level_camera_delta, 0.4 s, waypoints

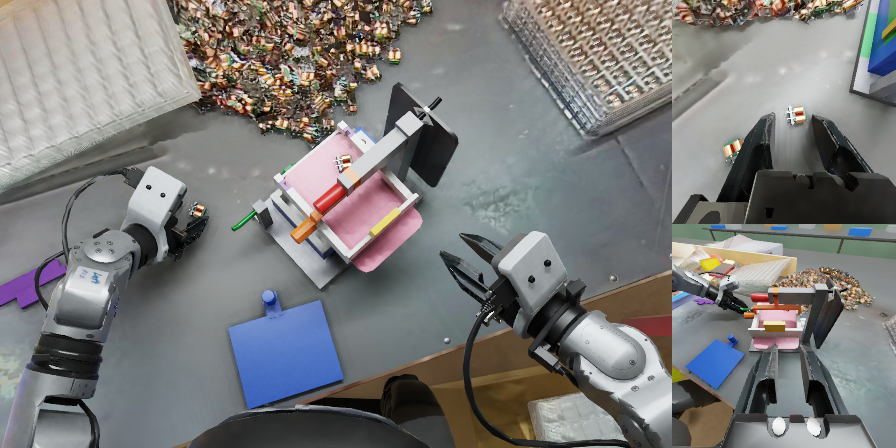R 125 539 132, -62 40 67, 73 0 68, 22. L -198 705 225, 34 72 60, 87 0 -49, 39. Camera 718, 0 96 28, 100 0 0

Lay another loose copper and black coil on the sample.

R500500500500500500499 L503502502500501499501
